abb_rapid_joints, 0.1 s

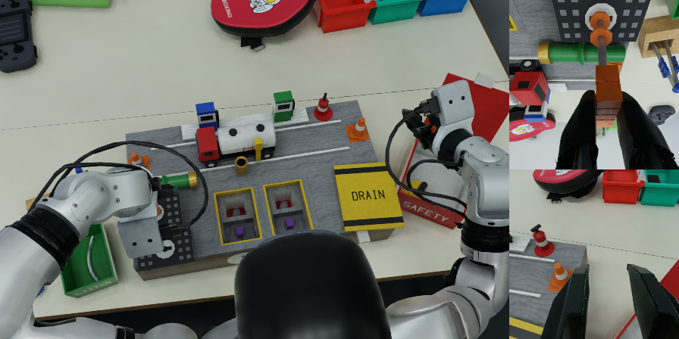R joints -21 -46 -25 -15 32 70 26, 363 -274 190, 89 18 -42, 20 -98 0, 28. L joints -137 84 -130 -21 20 -36 -51, 282 176 195, 45 3 -89, -6 100 0, 13. Camera -55 55 849, 46 -7 -88, -14 -99 0
T_ROB_R: MoveAbsJ [-20.9,-46.2,-24.8,-15.2,32.0,70.2,25.6], vmax, fine, tool0;
T_ROB_R: g_MoveTo 28.4;
T_ROB_L: MoveAbsJ [-136.6,83.7,-129.6,-20.8,19.9,-36.0,-50.8], vmax, fine, tool0;
T_ROB_L: g_MoveTo 13.0;

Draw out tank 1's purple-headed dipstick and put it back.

T_ROB_R: g_MoveTo 29.4;
T_ROB_L: MoveAbsJ [-135.8,83.3,-129.3,-21.6,21.3,-34.6,-49.8], vmax, fine, tool0;
T_ROB_L: g_MoveTo 0.0;
